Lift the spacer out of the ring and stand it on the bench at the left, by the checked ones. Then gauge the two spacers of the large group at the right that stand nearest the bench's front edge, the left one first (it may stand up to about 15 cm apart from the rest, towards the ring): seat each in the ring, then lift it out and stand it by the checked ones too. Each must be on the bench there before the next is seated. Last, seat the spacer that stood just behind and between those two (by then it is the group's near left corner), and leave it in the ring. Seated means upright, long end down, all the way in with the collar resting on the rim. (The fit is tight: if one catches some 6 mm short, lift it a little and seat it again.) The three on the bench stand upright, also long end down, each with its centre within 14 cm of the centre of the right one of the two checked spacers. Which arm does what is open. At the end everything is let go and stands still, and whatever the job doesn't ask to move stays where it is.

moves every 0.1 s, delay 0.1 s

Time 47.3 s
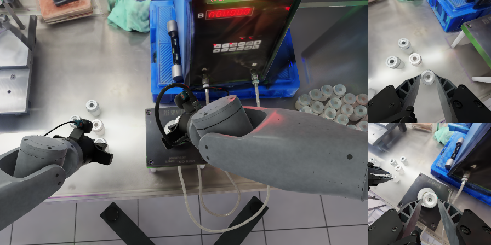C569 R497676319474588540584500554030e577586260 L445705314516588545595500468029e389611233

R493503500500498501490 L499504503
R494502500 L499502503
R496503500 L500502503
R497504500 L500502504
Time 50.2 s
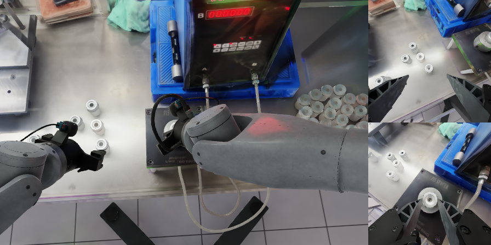C569 R494687319472588539583501556030e574591266 L442689308515588545595500469081e384615220

R500504499 L500496496
R500504499 L500496496
R500504499 L499497496
R500503499 L500498498e500496497
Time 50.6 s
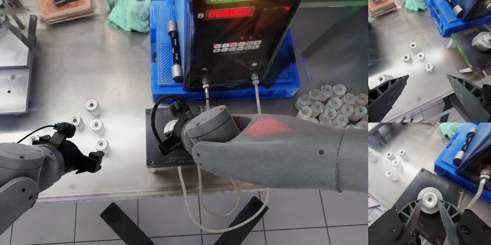C569 R494688319472588539583501556030e574591266 L442687306514588545595500469081e384616218

Le501494499
hold
hold
hold
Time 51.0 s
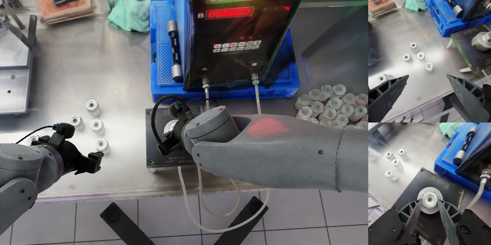C569 R494689319472588539583501556030e574591266 L442687306514588545595500469081e384615217

R500501499500499500514
R500500499500499500513
R501500499500500499510
hold
